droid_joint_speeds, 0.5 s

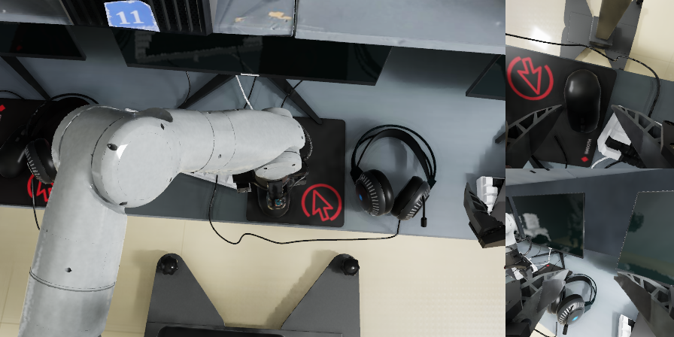R joints -113 -67 149 -119 20 35 67, 352 -409 265, 89 37 -28, 39 -92 2, 79. L joints 156 100 -124 -83 -31 -12 -40, 385 -39 49, 0 0 -100, -21 98 0, 78. Camera 88 -27 1052, 31 3 -95, 8 -100 0

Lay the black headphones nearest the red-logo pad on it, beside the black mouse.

[0.00, 0.00, 0.00, 0.00, 0.00, 0.00, 0.00, 0.00, -0.56, -0.44, 0.03, -0.74, 0.06, 0.00, 0.06, 0.00]
